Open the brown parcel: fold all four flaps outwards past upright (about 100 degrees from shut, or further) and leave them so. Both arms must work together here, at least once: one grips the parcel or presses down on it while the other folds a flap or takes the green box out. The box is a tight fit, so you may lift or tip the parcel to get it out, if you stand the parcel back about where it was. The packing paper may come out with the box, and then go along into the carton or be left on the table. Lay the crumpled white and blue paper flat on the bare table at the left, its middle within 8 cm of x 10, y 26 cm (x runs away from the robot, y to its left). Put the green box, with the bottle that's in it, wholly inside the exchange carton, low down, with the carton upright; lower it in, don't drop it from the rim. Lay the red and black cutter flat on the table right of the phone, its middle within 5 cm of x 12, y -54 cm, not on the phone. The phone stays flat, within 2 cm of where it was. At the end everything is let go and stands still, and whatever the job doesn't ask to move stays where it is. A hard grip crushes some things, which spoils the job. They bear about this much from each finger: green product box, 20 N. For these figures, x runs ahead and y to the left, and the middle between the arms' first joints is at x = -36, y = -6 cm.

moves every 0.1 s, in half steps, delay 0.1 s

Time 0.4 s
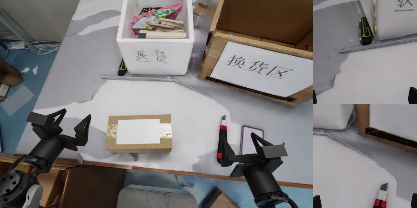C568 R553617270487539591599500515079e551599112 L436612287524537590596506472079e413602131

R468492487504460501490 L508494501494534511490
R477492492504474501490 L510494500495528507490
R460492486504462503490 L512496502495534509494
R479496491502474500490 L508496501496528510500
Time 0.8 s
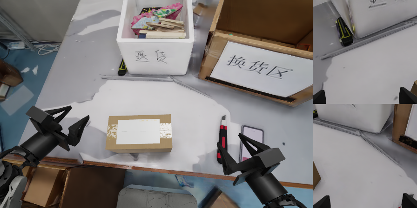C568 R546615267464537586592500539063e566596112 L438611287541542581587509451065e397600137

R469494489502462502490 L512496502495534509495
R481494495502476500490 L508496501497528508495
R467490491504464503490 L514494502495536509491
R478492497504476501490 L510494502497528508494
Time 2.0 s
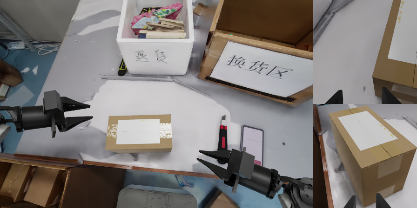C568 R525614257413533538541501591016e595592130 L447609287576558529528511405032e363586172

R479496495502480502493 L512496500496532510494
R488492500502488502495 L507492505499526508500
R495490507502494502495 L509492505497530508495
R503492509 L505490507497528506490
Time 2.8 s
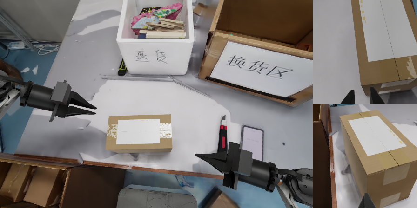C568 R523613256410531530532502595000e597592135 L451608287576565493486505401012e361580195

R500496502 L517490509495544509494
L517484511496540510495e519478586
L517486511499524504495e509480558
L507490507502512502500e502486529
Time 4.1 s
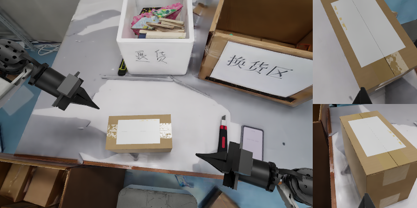C568 R522613257409530528530501595000e597592136 L454607288566570472460500408000e364577210

R486520536502484510500 L539522472504496513500
R487516543504486513500 L555532460505492517500e500502498
R481514533504482515500 L539522482506490513500e500498502
R475530541502478516500 L562528463509490518500
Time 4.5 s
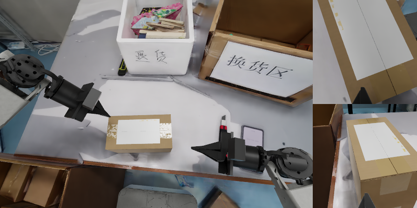C568 R520616261405524518519501598000e596595146 L460613284559577478466499406000e364578208

R479520543502480516500 L539514482506492511500
R481516548503480517500 L530530486505496507500
R479520547503478517500 L526544488
R483514532502488510500 L514546500
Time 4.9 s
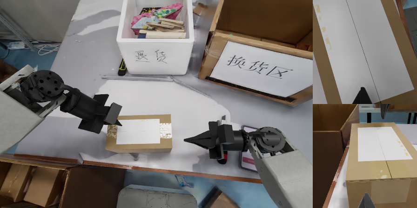C568 R516623268401512501501501600000e589600161 L468619279553583484471500404000e366579208

R491500519 L511538494
R496494501 L507516497
R503502496 L506512499
R503504496 L507512497
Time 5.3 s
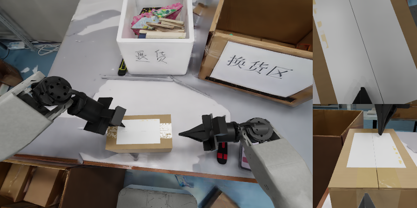C568 R513623272400508497497500600000e585602168 L469623279553583484471500404000e367581207

R500502498 L507510497
L507510497
L507512497
L507512497
L507510497
L506510499
L505512497
L507512497
L507510497
L507510497
R484514500 L507510497
R468528497 L507512497
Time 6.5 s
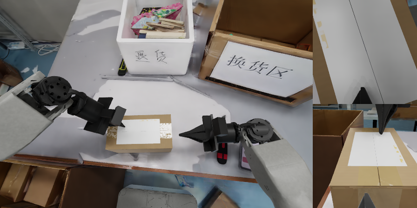C568 R513623271400508497497500600000e585602167 L469623279553583484471500404000e367581207

R462524496 L506510499
R460510498 L505510497
R478500501 L507512497
R493498503 L507512497
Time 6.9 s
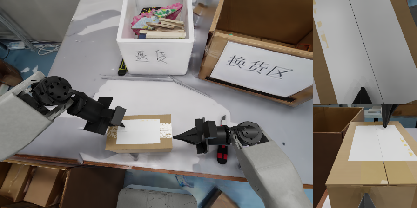C568 R508628270400508497497501600000e583603167 L469623279553583484471500404000e367581207

R495490503 L507512497
R495482505 L505510497
R493476505 L505510497
R491472503 L505510497
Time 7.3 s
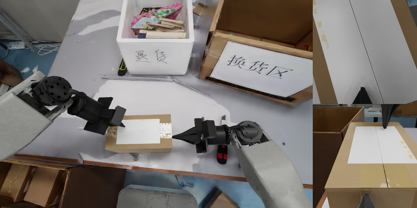C568 R508627271400509497497501600000e583603167 L469623279553583484471500404000e367581207

R492472499 L505510497
R490472496 L505510497
R491474493 L505510497
R491476491 L505510497
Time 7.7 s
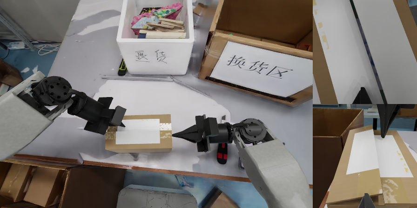C568 R508622271400509497497500600000e584603167 L469623279553583484471500404000e367581207

R490476486 L505510497
R490478484 L505510497
R502482484 L505510497
R514484488 L505510497
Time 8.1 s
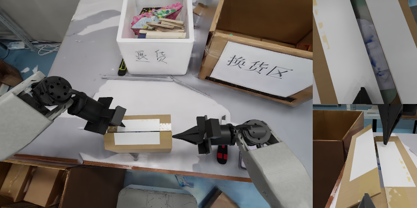C568 R507619269400509498498500600000e585602165 L469623279553583484471500404000e367581207

R519500507499500492500 L505510497
R522516528498500484500 L505510497
R516524539502500476500 L505510497
R509520548504500476500 L505510497
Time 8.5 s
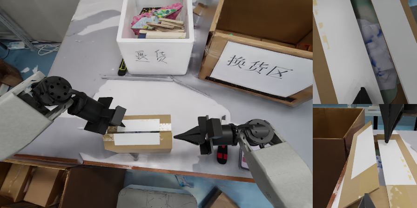C568 R509619270401514497498501600000e586602166 L469623279553583484471500404000e367581207

R503510531502500484500 L505510497
R500502514 L505510497
L505510497
L505510497
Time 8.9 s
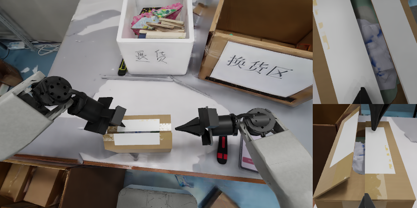C568 R510620275402522498498500600000e588601171 L469623279553583484471500404000e367581207

L505510497
L505510497
L505510497
L505510497
L505510497
L505510497
L505510497
L505510497
L505510497
R484502498 L505510497
R466504495 L505510497
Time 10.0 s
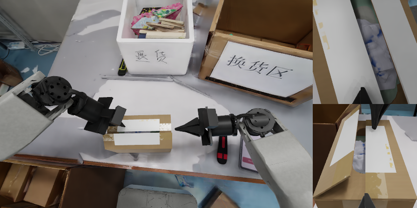C568 R510621275403523498498500600000e588601171 L469623279553583484471500404000e367581207

R462494484 L505510497
R469480475 L505510497
R482470461499500504500 L505510497
R495470453 L505510497
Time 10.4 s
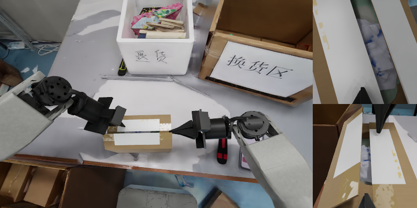C568 R505620272403524498498500600000e587601169 L469623279553583484471500404000e367581207

R497474443499498508500 L505510497
R501482439499498508500 L505510497
R503498442499500508500 L497486495502494502500
R503512440499500508500 L489464492502488502500
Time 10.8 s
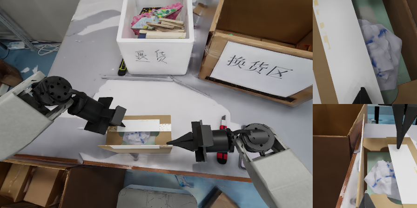C568 R504615263402520498498501600000e589601161 L470623279553583484471500404000e367581207

R502524448498500510500 L478468482500468500500
R501526456499500508500 L467476481500452500500
R520510487501500508500 L460494474498444502500
R542492515501500506500 L464506456496444501500e480514394
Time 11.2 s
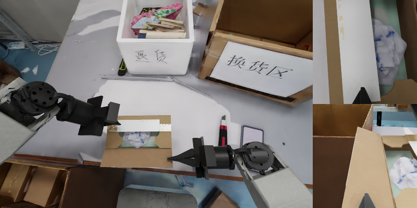C568 R504618254401515497497501600000e589600152 L467618279555584497490503401000e364580201

R554494555501500506500 L470504459496446499500e494522394
R554500585501502506500 L471498465498446498500e504526395
R529516604503502507500 L486514474498462498500e512526421
R506526608503502509500 L500534476496480497500e517524444
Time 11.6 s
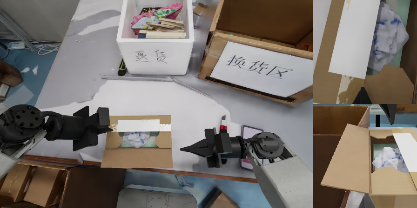C568 R514620263401512498498502600000e590600159 L460620274552584515523503403000e361583186

R489524587503500509500 L509536481496494497500
R488516565501500506500 L507524495
R500500500500500500500 L500500500
R500500500 L500500500
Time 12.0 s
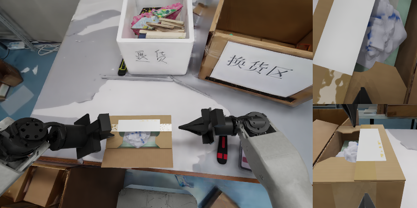C568 R513625278400508499499501600000e583603173 L461623271553583516528501404000e363586179

R504506499
R504508511
R499496504
R498492502
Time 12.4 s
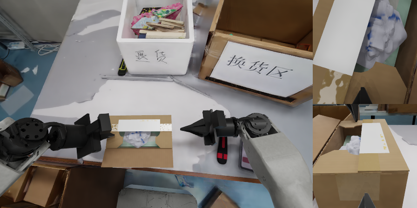C568 R514627277400510498499503600000e584602172 L461624271553583517528501404000e363586179

R498494502
R498496502
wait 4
R481504507501502504500 L498504500
R463506517503502505500 L500506500
R455504513 L500510500
